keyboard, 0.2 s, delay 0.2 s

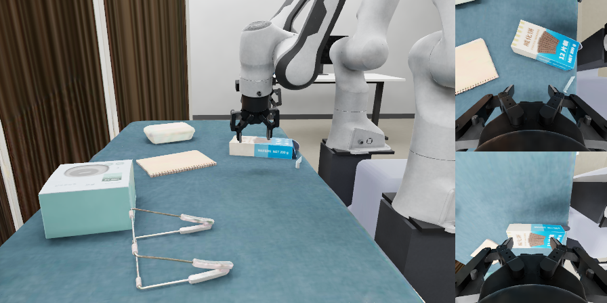R 119 240 1177, -8 93 -36, 98 1 -19, 85. L 80 265 954, 3 95 31, 99 -6 11, 78. Camera 360, 0 31 95, 100 0 0

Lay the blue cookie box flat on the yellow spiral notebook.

R> f3 L> d4 r1 w11 e3 j1 z3
